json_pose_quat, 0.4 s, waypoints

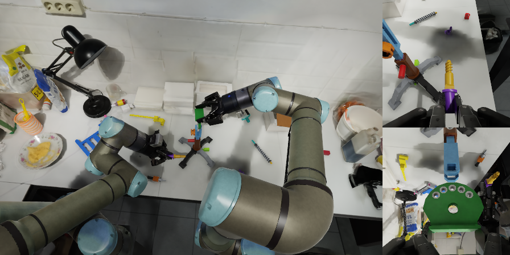R 458 -47 327, -8 86 -51, -100 -9 0, 64. L 334 69 186, 10 -58 -81, -99 -2 -11, 15. Camera -96 -38 1053, 56 2 -83, 6 -100 2
{"right": {"position": [0.458, -0.047, 0.327], "rotation": [0.335, -0.639, 0.586, 0.367], "gripper": 0.064}, "left": {"position": [0.334, 0.069, 0.186], "rotation": [0.175, 0.669, -0.677, 0.253], "gripper": 0.015}}

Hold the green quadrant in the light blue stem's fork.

{"right": {"position": [0.458, -0.047, 0.323], "rotation": [0.334, -0.644, 0.581, 0.368], "gripper": 0.024}, "left": {"position": [0.335, 0.069, 0.186], "rotation": [0.175, 0.670, -0.677, 0.251], "gripper": 0.000}}
